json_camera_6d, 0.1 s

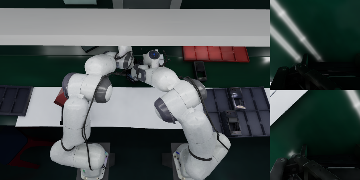R 77 -119 1315, -10 26 96, -61 74 -27, 88. L -28 -145 1326, 12 44 89, 57 -77 30, 88. Camera 1184, 0 -36 -93
{"right": {"position": [0.077, -0.119, 1.315], "rotation": [0.783, 0.616, -0.084, -0.613, 0.743, -0.267], "gripper": 0.088}, "left": {"position": [-0.028, -0.145, 1.326], "rotation": [-0.815, -0.469, 0.341, 0.567, -0.767, 0.300], "gripper": 0.088}}

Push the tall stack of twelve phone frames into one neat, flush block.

{"right": {"position": [0.080, -0.118, 1.314], "rotation": [0.780, 0.620, -0.087, -0.617, 0.739, -0.269], "gripper": 0.088}, "left": {"position": [-0.030, -0.146, 1.316], "rotation": [-0.815, -0.469, 0.341, 0.567, -0.767, 0.300], "gripper": 0.088}}
